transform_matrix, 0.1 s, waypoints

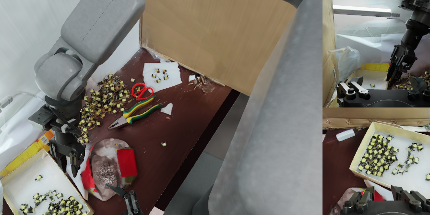R 422 156 116, -9 46 -89, 100 6 -7, 33. L 292 191 218, 94 -15 -31, -16 -99 -2, 89. Camera 122 195 842, 21 -40 -89, -89 -46 0
right matrix: -0.025 0.996 -0.087 0.422 0.888 0.062 0.457 0.156 0.460 -0.066 -0.885 0.116; gripper: 0.033
left matrix: 0.299 -0.159 0.941 0.292 -0.064 -0.987 -0.146 0.191 0.952 -0.016 -0.306 0.218; gripper: 0.089

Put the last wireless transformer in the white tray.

right matrix: -0.217 0.966 -0.140 0.388 0.915 0.251 0.317 0.100 0.341 -0.059 -0.938 0.135
left matrix: 0.299 -0.159 0.941 0.292 -0.064 -0.987 -0.146 0.191 0.952 -0.017 -0.306 0.218
